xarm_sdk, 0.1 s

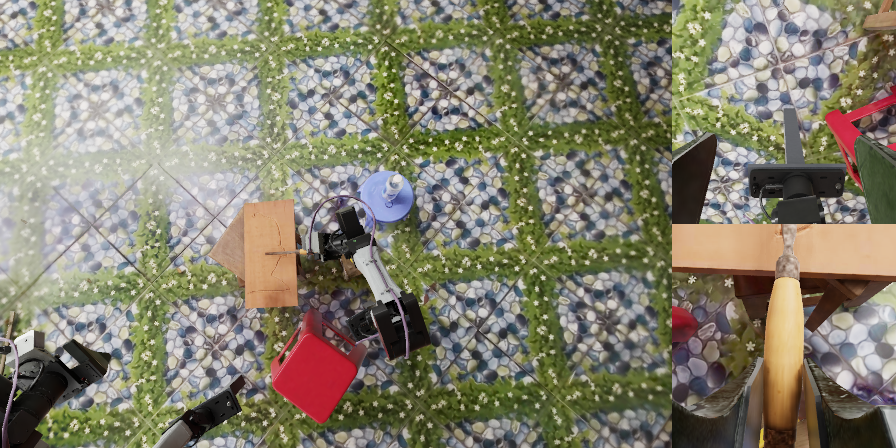R 277 -237 434, 31 74 -60, 92 -39 0, 24. L 273 350 686, 46 -1 -89, 1 -100 2, 87. Camera 165 -240 1483, 15 -8 -99, -49 -87 0
right.set_servo_cartesian([276.7, -236.5, 434.2, -179.9, -53.3, 66.9])
right.set_gripper_position(236)
left.set_servo_cartesian([273.0, 349.8, 685.6, 178.8, -27.2, 0.8])
left.set_gripper_position(850)

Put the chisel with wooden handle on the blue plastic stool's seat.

right.set_servo_cartesian([273.8, -268.9, 439.8, -179.7, -52.6, 58.5])
right.set_gripper_position(0)
left.set_servo_cartesian([272.9, 349.7, 685.7, 178.8, -27.2, 0.8])
